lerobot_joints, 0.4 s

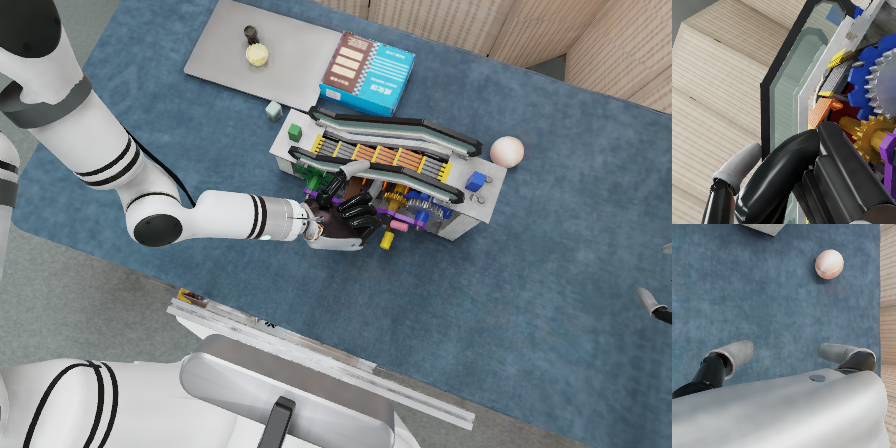R joints 26 -62 -25 -93 -70 102 6, 349 -407 219, 44 40 -81, 88 -1 47, 56, tips 2 89 133, -7 138 148, -14 81 85, -30 80 74, -46 82 66. L joints -82 -76 15 -119 53 47 183, 363 16 198, 97 -23 9, -4 -50 -87, 40, tips 9 92 128, 27 127 146, 22 86 74, 40 82 70, 57 84 62. Camera 138 -5 751, 24 8 -97, 33 -94 1
{"right_j1.pos": 25.6, "right_j2.pos": -61.9, "right_j3.pos": -24.7, "right_j4.pos": -92.8, "right_j5.pos": -70.3, "right_j6.pos": 101.5, "right_j7.pos": 5.8, "right_grip.pos": 57, "right_thumb_x.pos": 2.2, "right_thumb_y.pos": 89.2, "right_thumb_z.pos": 132.8, "right_index_x.pos": -6.9, "right_index_y.pos": 137.9, "right_index_z.pos": 147.7, "right_middle_x.pos": -13.6, "right_middle_y.pos": 80.8, "right_middle_z.pos": 85.4, "right_ring_x.pos": -29.8, "right_ring_y.pos": 80.4, "right_ring_z.pos": 74.2, "right_little_x.pos": -46.4, "right_little_y.pos": 81.9, "right_little_z.pos": 66.3, "left_j1.pos": -82.0, "left_j2.pos": -75.7, "left_j3.pos": 14.9, "left_j4.pos": -118.7, "left_j5.pos": 53.1, "left_j6.pos": 47.1, "left_j7.pos": 183.3, "left_grip.pos": 42, "left_thumb_x.pos": 9.3, "left_thumb_y.pos": 91.8, "left_thumb_z.pos": 127.9, "left_index_x.pos": 27.3, "left_index_y.pos": 127.3, "left_index_z.pos": 146.1, "left_middle_x.pos": 21.6, "left_middle_y.pos": 86.0, "left_middle_z.pos": 73.6, "left_ring_x.pos": 40.4, "left_ring_y.pos": 81.7, "left_ring_z.pos": 69.7, "left_little_x.pos": 56.8, "left_little_y.pos": 83.9, "left_little_z.pos": 61.6}

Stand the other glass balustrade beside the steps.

{"right_j1.pos": 25.6, "right_j2.pos": -61.9, "right_j3.pos": -24.7, "right_j4.pos": -92.8, "right_j5.pos": -70.3, "right_j6.pos": 101.5, "right_j7.pos": 5.8, "right_grip.pos": 62, "right_thumb_x.pos": 2.2, "right_thumb_y.pos": 89.9, "right_thumb_z.pos": 132.1, "right_index_x.pos": -6.9, "right_index_y.pos": 137.9, "right_index_z.pos": 147.7, "right_middle_x.pos": -13.6, "right_middle_y.pos": 80.8, "right_middle_z.pos": 85.4, "right_ring_x.pos": -29.8, "right_ring_y.pos": 80.4, "right_ring_z.pos": 74.2, "right_little_x.pos": -46.5, "right_little_y.pos": 81.8, "right_little_z.pos": 66.5, "left_j1.pos": -82.0, "left_j2.pos": -75.7, "left_j3.pos": 14.9, "left_j4.pos": -118.7, "left_j5.pos": 53.1, "left_j6.pos": 47.1, "left_j7.pos": 183.3, "left_grip.pos": 54, "left_thumb_x.pos": 9.4, "left_thumb_y.pos": 91.6, "left_thumb_z.pos": 128.1, "left_index_x.pos": 27.2, "left_index_y.pos": 129.9, "left_index_z.pos": 146.6, "left_middle_x.pos": 21.6, "left_middle_y.pos": 86.0, "left_middle_z.pos": 73.6, "left_ring_x.pos": 40.4, "left_ring_y.pos": 81.7, "left_ring_z.pos": 69.7, "left_little_x.pos": 56.8, "left_little_y.pos": 83.9, "left_little_z.pos": 61.7}
